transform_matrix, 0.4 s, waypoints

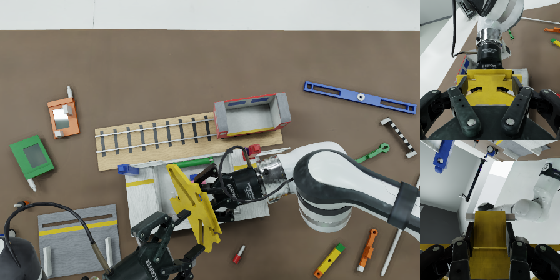R 411 58 222, -29 95 -14, -86 -32 -39, 40. L 371 39 323, 50 -68 -54, -86 -32 -39, 73. Camera 454 15 873, 15 -1 -99, 0 -100 1
right matrix: 0.418 -0.861 -0.291 0.411 -0.008 -0.323 0.946 0.058 -0.908 -0.394 -0.142 0.222; gripper: 0.040
left matrix: -0.089 -0.864 0.496 0.371 -0.656 -0.323 -0.682 0.039 0.749 -0.386 -0.538 0.323; gripper: 0.073

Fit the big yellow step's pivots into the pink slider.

right matrix: 0.418 -0.861 -0.291 0.410 -0.008 -0.324 0.946 0.057 -0.909 -0.393 -0.142 0.221; gripper: 0.000
left matrix: -0.083 -0.861 0.502 0.394 -0.663 -0.328 -0.672 0.010 0.744 -0.389 -0.544 0.297
